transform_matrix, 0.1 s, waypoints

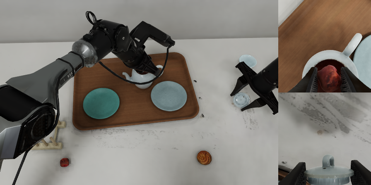R 391 -296 55, -1 38 -92, -86 -47 -18, 46. L 496 -11 99, 35 -32 -88, -68 -73 0, 24. Camera 11 -3 672, 56 1 -83, -1 -100 -2
right matrix: 0.503 -0.864 -0.014 0.391 -0.796 -0.470 0.381 -0.296 -0.336 -0.181 -0.924 0.055; gripper: 0.046
left matrix: 0.647 -0.678 0.349 0.496 -0.599 -0.735 -0.318 -0.011 0.472 -0.004 -0.881 0.099; gripper: 0.024

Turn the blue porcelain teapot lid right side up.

right matrix: 0.504 -0.864 -0.013 0.391 -0.796 -0.470 0.381 -0.296 -0.335 -0.181 -0.925 0.054; gripper: 0.041
left matrix: 0.656 -0.669 0.349 0.496 -0.591 -0.743 -0.314 -0.011 0.469 0.000 -0.883 0.099; gripper: 0.037
